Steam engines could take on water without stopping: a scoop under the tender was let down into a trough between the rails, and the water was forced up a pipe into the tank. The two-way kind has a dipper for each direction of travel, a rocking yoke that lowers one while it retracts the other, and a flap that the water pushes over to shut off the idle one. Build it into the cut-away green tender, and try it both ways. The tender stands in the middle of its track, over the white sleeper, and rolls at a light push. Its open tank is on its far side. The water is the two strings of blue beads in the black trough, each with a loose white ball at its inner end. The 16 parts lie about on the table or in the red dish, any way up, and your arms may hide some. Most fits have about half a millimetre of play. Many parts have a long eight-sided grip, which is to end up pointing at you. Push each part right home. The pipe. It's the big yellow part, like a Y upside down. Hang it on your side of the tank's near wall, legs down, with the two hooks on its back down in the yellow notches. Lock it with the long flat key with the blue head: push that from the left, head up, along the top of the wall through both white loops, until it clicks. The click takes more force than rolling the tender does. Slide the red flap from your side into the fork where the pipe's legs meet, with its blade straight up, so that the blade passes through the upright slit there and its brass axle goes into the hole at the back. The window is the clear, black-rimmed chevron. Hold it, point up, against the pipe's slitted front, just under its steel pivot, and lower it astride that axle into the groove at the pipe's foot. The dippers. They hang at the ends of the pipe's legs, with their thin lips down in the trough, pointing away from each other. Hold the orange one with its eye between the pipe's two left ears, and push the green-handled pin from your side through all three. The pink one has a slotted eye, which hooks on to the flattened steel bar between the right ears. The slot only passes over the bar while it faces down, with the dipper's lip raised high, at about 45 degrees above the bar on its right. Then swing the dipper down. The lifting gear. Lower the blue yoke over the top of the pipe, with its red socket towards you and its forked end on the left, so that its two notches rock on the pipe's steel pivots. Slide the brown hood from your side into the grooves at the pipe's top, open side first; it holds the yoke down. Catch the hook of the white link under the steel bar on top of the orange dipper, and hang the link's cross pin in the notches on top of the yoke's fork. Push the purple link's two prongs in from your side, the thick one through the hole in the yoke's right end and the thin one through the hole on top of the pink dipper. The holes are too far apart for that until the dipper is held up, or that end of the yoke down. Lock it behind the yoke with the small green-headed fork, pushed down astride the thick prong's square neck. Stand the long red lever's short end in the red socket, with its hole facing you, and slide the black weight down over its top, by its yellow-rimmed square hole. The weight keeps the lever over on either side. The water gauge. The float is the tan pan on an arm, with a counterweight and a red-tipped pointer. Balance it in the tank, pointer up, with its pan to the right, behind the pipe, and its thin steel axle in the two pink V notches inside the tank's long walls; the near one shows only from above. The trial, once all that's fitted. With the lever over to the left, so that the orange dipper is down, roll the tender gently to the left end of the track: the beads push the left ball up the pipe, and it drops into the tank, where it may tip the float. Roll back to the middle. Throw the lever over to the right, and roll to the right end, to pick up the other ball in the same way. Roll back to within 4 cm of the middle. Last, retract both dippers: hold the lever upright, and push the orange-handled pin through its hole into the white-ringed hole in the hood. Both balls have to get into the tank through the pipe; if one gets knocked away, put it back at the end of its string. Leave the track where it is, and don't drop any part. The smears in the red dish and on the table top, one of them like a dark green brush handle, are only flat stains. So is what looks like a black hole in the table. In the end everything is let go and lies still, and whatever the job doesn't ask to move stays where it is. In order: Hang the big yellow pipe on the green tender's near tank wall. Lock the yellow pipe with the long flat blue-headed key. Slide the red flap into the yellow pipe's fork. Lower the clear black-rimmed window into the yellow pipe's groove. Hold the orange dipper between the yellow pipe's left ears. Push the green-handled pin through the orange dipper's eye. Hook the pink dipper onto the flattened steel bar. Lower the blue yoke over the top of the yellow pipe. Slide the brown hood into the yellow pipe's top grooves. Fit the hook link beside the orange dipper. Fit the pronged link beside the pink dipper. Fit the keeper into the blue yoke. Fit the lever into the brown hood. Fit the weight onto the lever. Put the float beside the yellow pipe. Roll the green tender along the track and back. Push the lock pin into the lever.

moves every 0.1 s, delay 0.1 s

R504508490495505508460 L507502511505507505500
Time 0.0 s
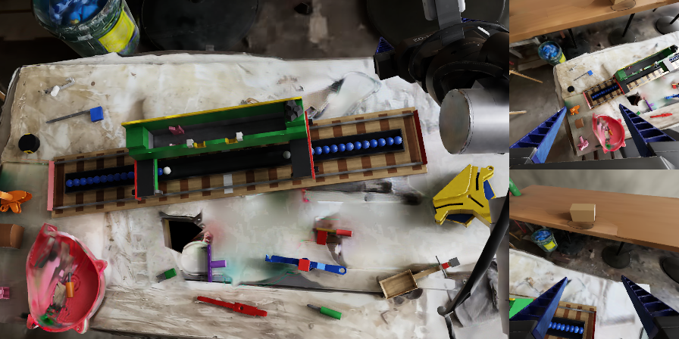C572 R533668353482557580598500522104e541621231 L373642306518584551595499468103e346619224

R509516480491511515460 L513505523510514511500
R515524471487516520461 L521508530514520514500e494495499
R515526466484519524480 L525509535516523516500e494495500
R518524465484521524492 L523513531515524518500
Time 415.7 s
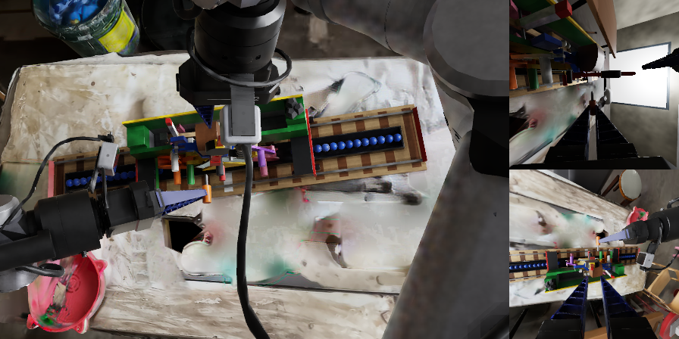C572 R460655312472592473405469491025e525567282 L451677296585540533542409503012e343609248

R499511497501501497500 L505500511
R500503499 L503501502
L503501497
L503501497
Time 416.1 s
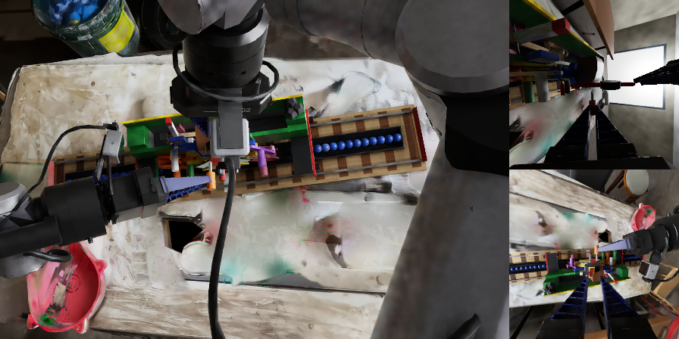C572 R459658311476594475404473492025e523568283 L452677300586538534540408503012e346611250

L503501497
L504500498
L504500498
L503500497
L503501497
L503501498
L503501498
L503500497
L503500497
R500507499499500502500 L503500497
R500513497498500505500 L503501498
R500515496498500504500 L503501498
R498513497 L503501498
R497507498500500501475 L503500497
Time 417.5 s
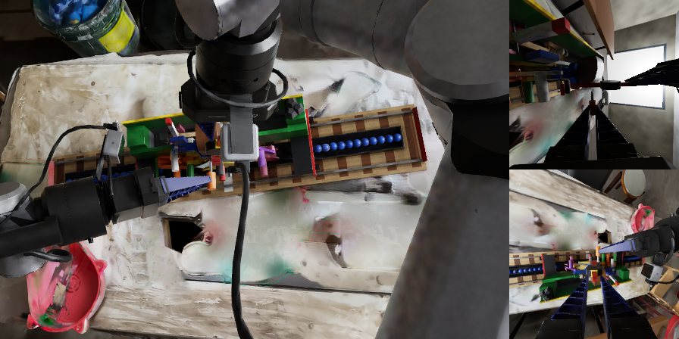C572 R459663310472592474405469492025e524571282 L452677300586538534540408503012e346611250

R499503498500500500475 L503500497
R500502499500500500489 L502500498
R500501499500500500493 L502500498
R500501499500500500493 L502501498
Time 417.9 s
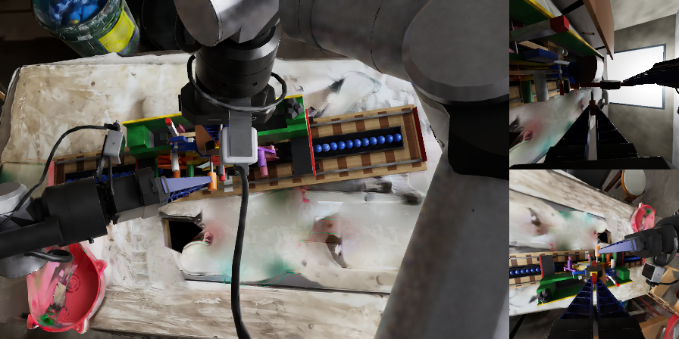C572 R458664310471592474406468492007e523571282 L453677300586538534539408503012e346611250

R500501499499500500493 L502500498
R495500498500500494493
R491499498501500488493
R493499498501499491493
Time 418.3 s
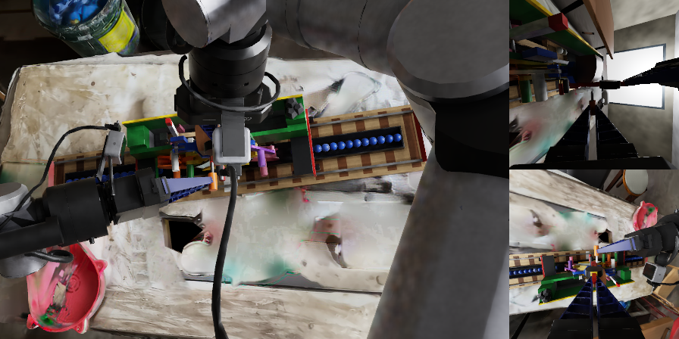C572 R457664310477594474404474493008e521570283 L453677300586538533539408503012e346611250

R494500498501499492493
R494500498501500491493
R493500498501499491493
R496500499500500494493
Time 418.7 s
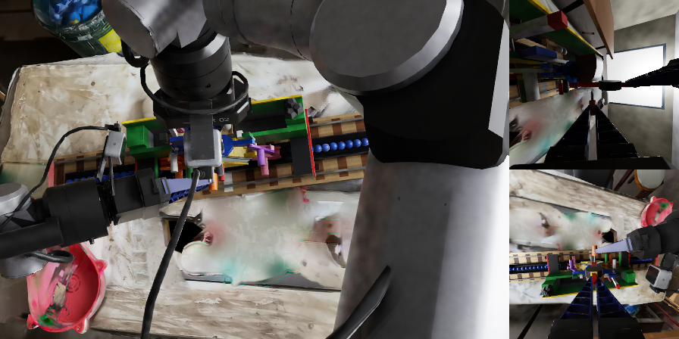C572 R454663309489596475401487492008e511568285 L453677299586538533539408503012e346611250

R496501499500500494493
R495501498500500493493
R494501498501500492493
R496501499501500494493
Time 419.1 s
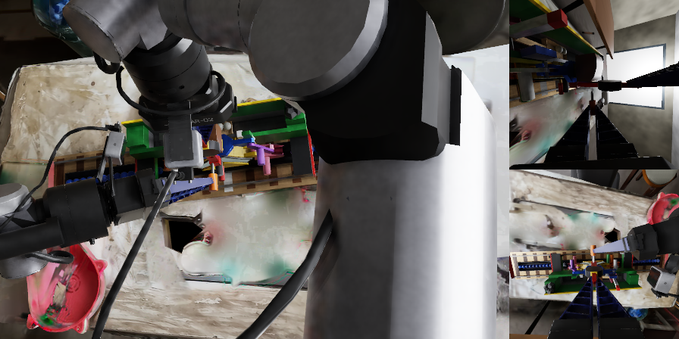C572 R452663309498597476400496492008e503567286 L453677299586538533539408503012e346611250

R498501499
hold
hold
hold
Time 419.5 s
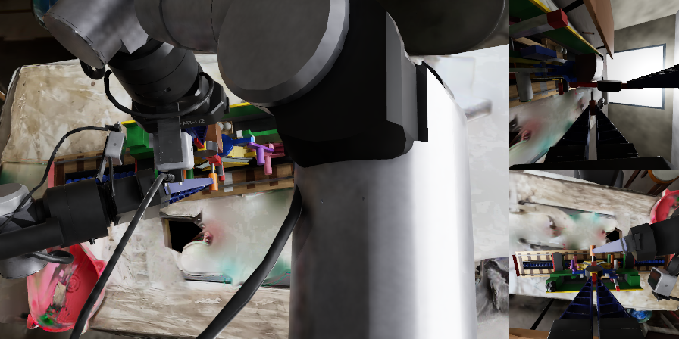C572 R451663309502597477400500492008e500567286 L453677299586538533539408503012e346611250

L499500502501499500490
L498500503
L497499503501498500490
L497499504
L499499502
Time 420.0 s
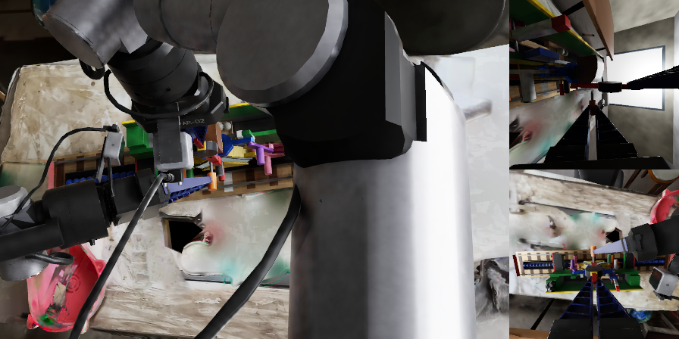C572 R451663309502597476400500492008e500567286 L453677300586538535539408504012e346612249

L499499502
L499499504
L499499505
L499499506
L500499505
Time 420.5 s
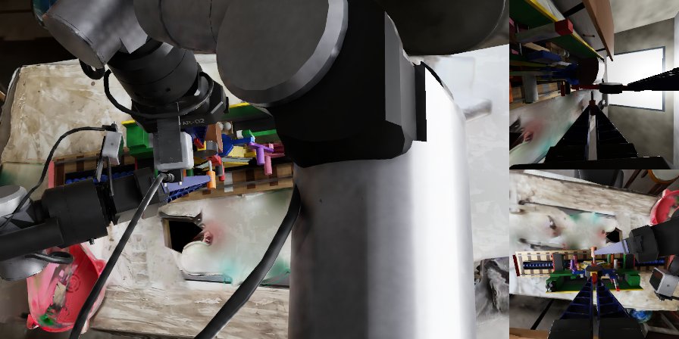C572 R451663309502597476400500492008e500567286 L452677301586538536539408504012e346612249

L500499504
L500499504
L499499505
L499499505
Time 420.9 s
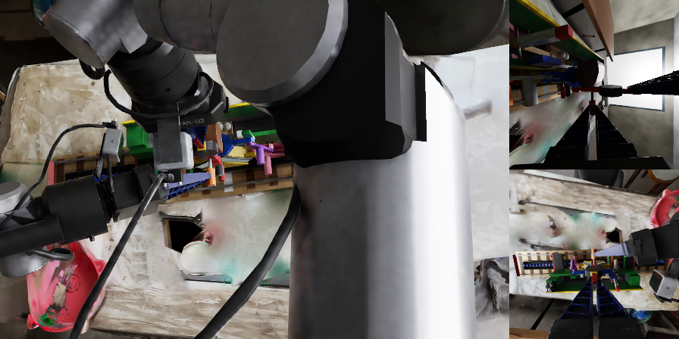C572 R451663309502597476400500492008e500567286 L452677302586538535539408504012e346611250

L500499504
L500499503
L499499502
hold
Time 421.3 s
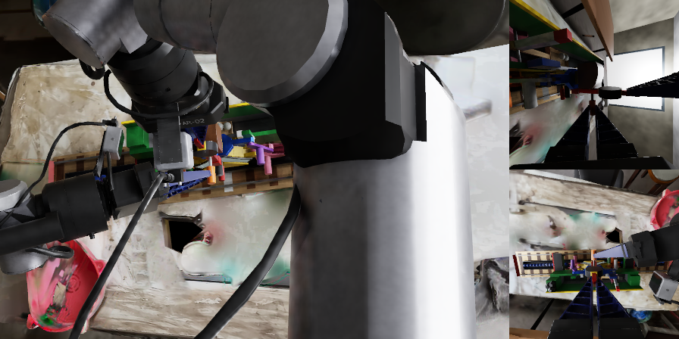C572 R451663309502597476400500492008e499567286 L452677303586537535539408503012e347611250

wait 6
L499500502
L499501503
L499500504
L499500502
L499500503
L499501504
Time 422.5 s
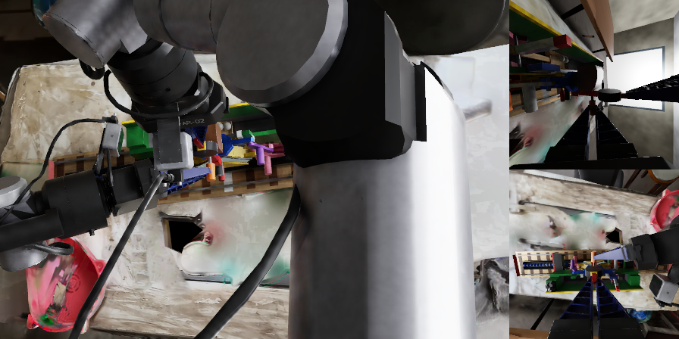C572 R451663309502597476400500492008e499567286 L452677304586538535539408503012e347611251

L499501504
L500500503
hold
hold
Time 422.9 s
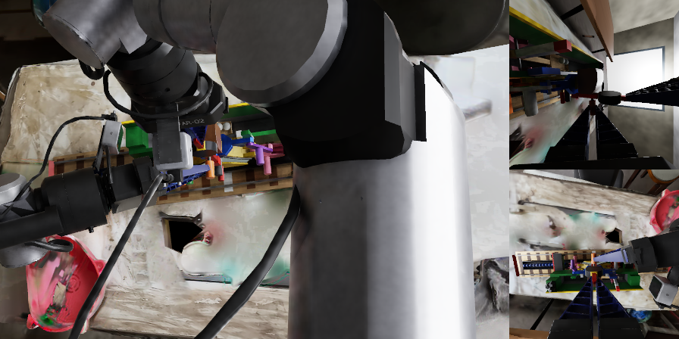C572 R451663309502597477400500492008e499567286 L452677305586538535539408503012e347611252

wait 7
L500500501
L499500502
L499500503
L499500502
L499500502
L499500503
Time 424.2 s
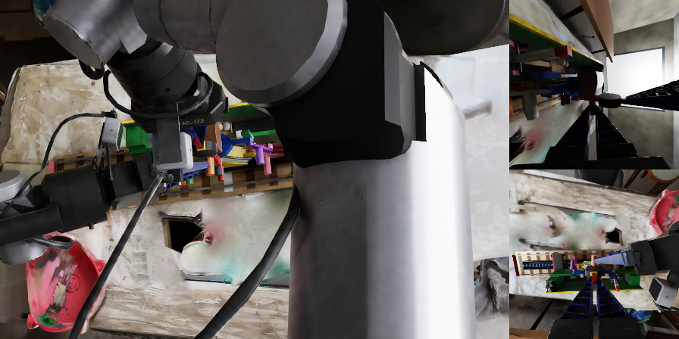C572 R451663309502597477400500492008e499567286 L452677306586538536539408503012e347611252

L499500504
L499500503
L499500502
L499500502
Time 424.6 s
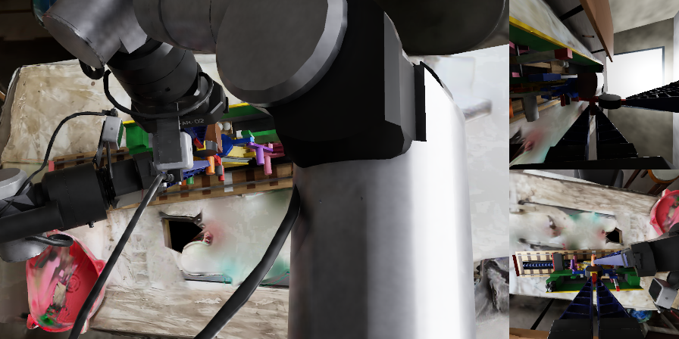C572 R451663309502597477400500492008e499567286 L452677306586537535539408503012e348610253

L499500502
L499500502
L499500502
L499500502
L499500502
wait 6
L499500501501500500514
L499500501501500500510
L499500500500500500506
L501500498
L501500498
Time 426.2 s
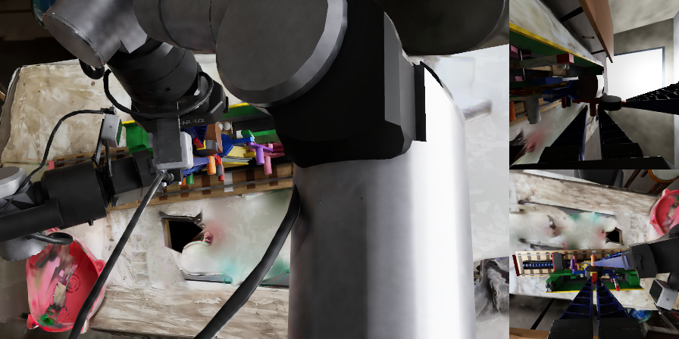C572 R451663309502597477400500492008e500567286 L451677307586537536539408503021e347610253

L501500498
L501500498
L501500498
R502501499499500501493 L491495493
R503501499499500503493 L480491489
R503501499 L476492488
L480492489
R500501499500499500514 L489495492
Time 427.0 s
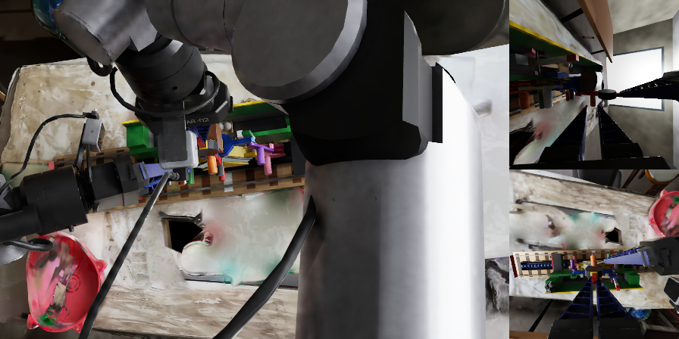C572 R452663309500597476400498492008e502567286 L445674305586537536539408503021e343607250

R500501499500499500514 L495499496
R499500499500500500510 L499500497
R498498500 L498500498
R498498500 L498500498
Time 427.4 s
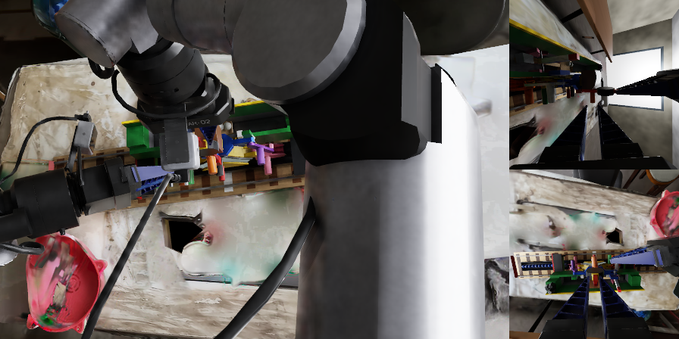C572 R452664309500597476400498492020e502567286 L443673304586537536539408503021e341606249

R499498501 L498500498
R499498501 L498500498
R498498501 L498500498
R498498501 L499501498
R499485504
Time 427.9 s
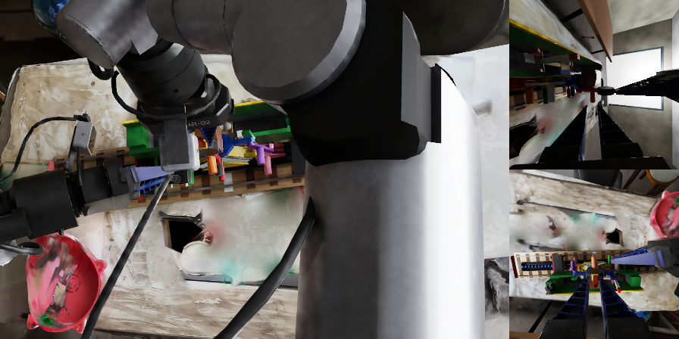C572 R452664309500597476400498492020e502567286 L443673303586537536539408503021e341605249

R499473508
R497469510
R496473509
R497483506
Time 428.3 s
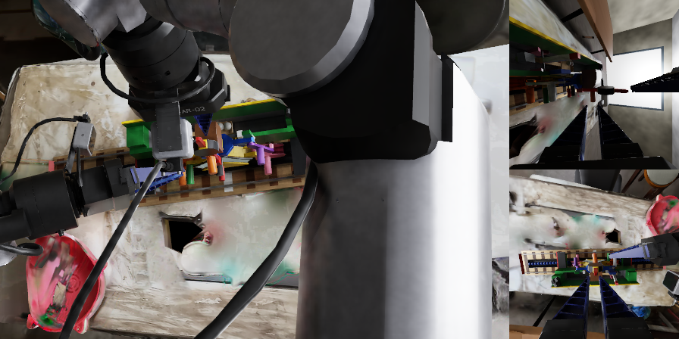C572 R453655310501597475400499492020e502563286 L443673303586537535539408503021e341605249

R497492504
R498497502
R498497502
R498497502
R498497502
R498497502
R498497501
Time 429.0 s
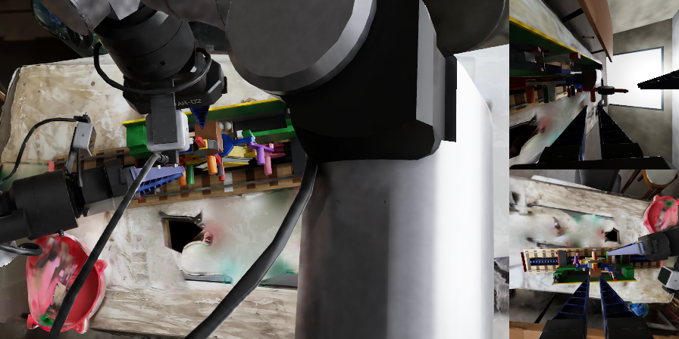C572 R452653311500597476400498492020e502562286 L443673303586537535539408503021e341605249

R499498501
hold
hold
hold
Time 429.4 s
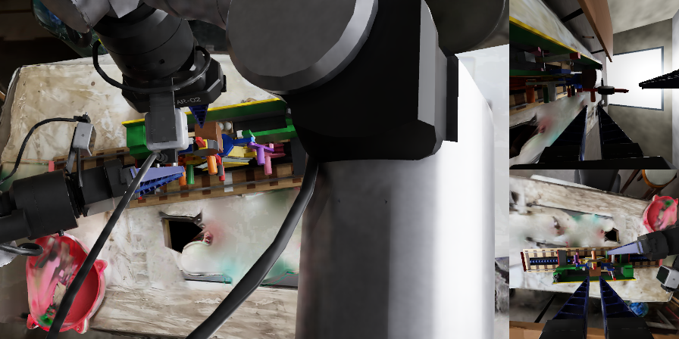C572 R452653312500597476400498492020e502561286 L442673303586537535539408503021e341605249

hold
hold
hold
hold
